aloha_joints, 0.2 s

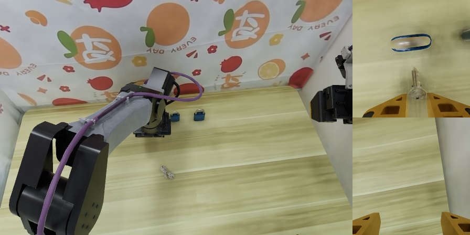R joints -21 75 84 -75 -5 -12, 265 -319 248, 41 -6 -91, -15 -99 0, 54. L joints -26 112 78 -42 -8 -20, 381 65 44, 29 1 -96, -9 -100 -4, 14. Camera 1 39 695, 54 -6 -84, -11 -99 0
[-0.460, 1.947, 1.363, -0.728, -0.137, -0.350, 0.15, -0.371, 1.310, 1.467, -1.314, -0.087, -0.203, 0.58]

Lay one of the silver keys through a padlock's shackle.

[-0.451, 1.973, 1.393, -0.731, -0.136, -0.348, 0.10, -0.371, 1.310, 1.467, -1.314, -0.087, -0.203, 0.59]
